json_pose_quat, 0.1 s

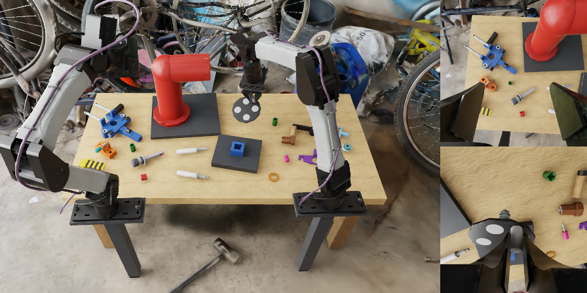R 376 -133 558, 34 -20 -92, -33 -94 8, 15. L 271 278 769, 84 1 -54, 2 -100 0, 87. Camera -578 26 1402, 66 -3 -75, -4 -100 0
{"right": {"position": [0.376, -0.133, 0.558], "rotation": [0.072, 0.967, -0.156, 0.187], "gripper": 0.015}, "left": {"position": [0.271, 0.278, 0.769], "rotation": [0.004, -0.879, -0.006, -0.477], "gripper": 0.087}}

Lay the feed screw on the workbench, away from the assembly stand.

{"right": {"position": [0.454, -0.165, 0.557], "rotation": [0.103, 0.883, -0.287, 0.356], "gripper": 0.000}}
